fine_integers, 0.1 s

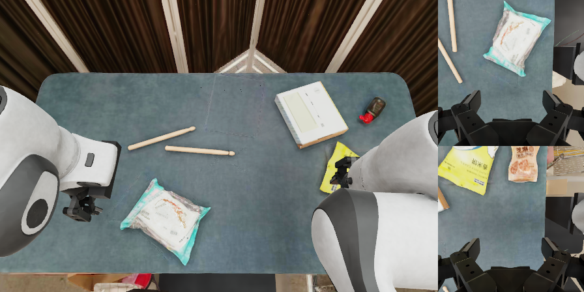R 323 -253 313, -2 -2 -100, -100 -2 2, 83. L 328 241 315, -2 0 -100, -100 1 2, 84. Camera 212 -16 876, 37 3 -93, 5 -100 -1
32317,-25266,31258,22245,-21753,74,8347,32802,24134,31466,22011,-22261,-224,8350

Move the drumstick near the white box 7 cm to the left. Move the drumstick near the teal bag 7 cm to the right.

34404,-22317,29347,22347,-21977,-296,4319,35037,24194,29575,22327,-21705,111,4313
